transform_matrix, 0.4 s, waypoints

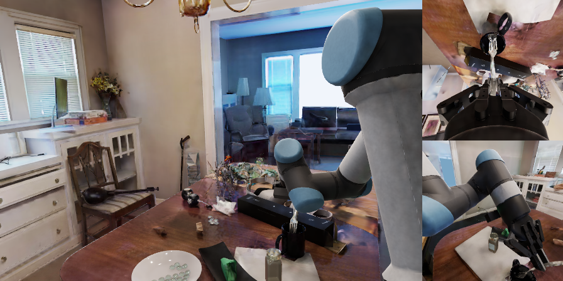R 485 -375 216, 19 -68 -71, 96 26 1, 14. Camera 134 533 595, 61 -77 -18, -79 -61 -3
matrix: -0.182 0.965 0.189 0.485 0.689 0.262 -0.676 -0.375 -0.702 0.007 -0.712 0.216; gripper: 0.014

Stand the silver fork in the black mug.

matrix: -0.182 0.965 0.189 0.484 0.686 0.262 -0.679 -0.371 -0.705 0.006 -0.709 0.178; gripper: 0.000
